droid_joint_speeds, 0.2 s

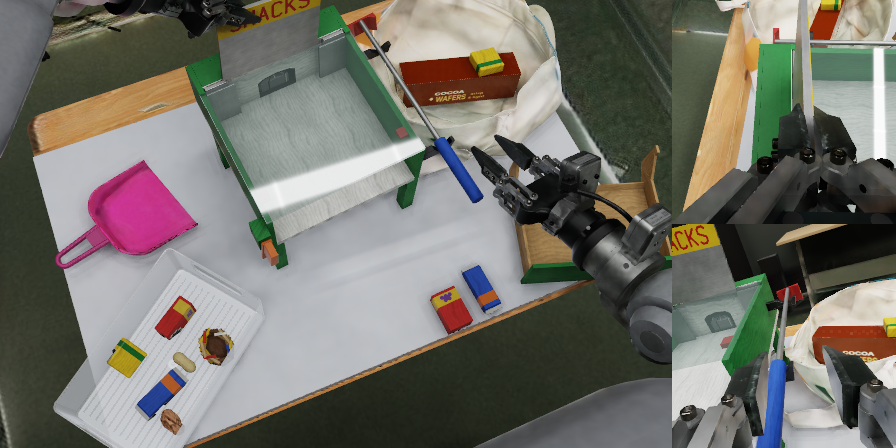R joints 70 -37 -138 125 56 8 8, 440 -293 188, 95 23 -22, 19 -96 -18, 38. L joints -36 -77 77 -44 -67 16 60, 671 -69 276, 7 -71 -70, -100 -10 0, 5. Camera 107 48 979, 36 -14 -92, -37 -93 0

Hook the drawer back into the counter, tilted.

[-0.34, 0.00, 0.13, -0.02, -0.74, 0.26, 0.05, 0.55, 0.02, -0.03, 0.00, 0.02, 0.00, 0.00, -0.02, 1.00]
